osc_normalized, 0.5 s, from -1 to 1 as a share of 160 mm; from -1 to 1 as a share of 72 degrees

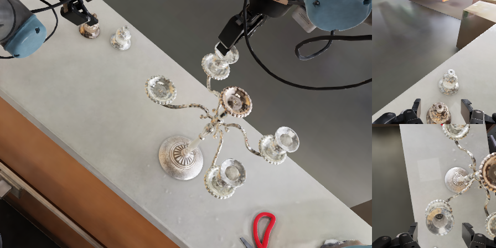R 537 -232 281, 0 0 -100, -82 57 0, 68. L 663 34 76, 24 -66 -71, -94 -34 0, 62. Camera 0 -1 847, 50 -25 -83, 15 -92 36

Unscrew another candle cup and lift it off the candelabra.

[0.000, 0.000, 0.000, 0.000, 0.000, 0.000, -0.56, 0.000, -0.003, -0.004, 0.000, 0.000, 0.000, -0.41]
